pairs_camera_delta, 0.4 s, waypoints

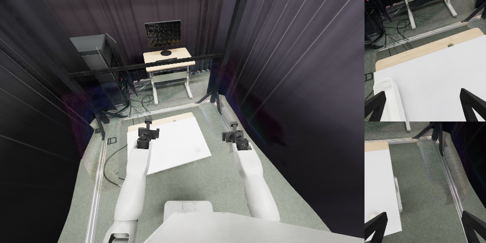R 345 82 848, 8 -24 97, 99 -8 -10, 90. L -226 56 834, -7 -31 95, 99 9 10, 89. Base. Camera 1139, 0 -58 -82

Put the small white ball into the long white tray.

R: grip=-1 | L: rotation rx=+0.1 ry=+0.0 rz=+0.0 grip=-1 | base forward=+20 left=-4 turn_left=-1.1
